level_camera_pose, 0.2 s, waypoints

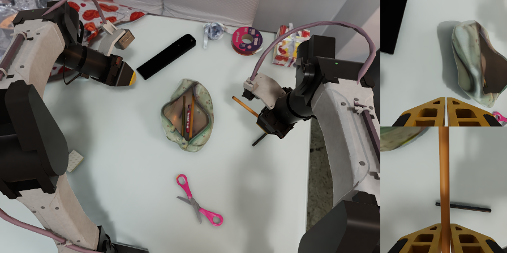R 176 583 237, -21 97 13, 67 5 74, 5. L -145 584 351, 66 75 8, 67 -53 -53, 0. Camera 701, 0 93 36, 100 0 0
R544646309479597513567505574005 L464646338566575508567447447000

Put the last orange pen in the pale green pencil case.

R529641309486597518589505545000
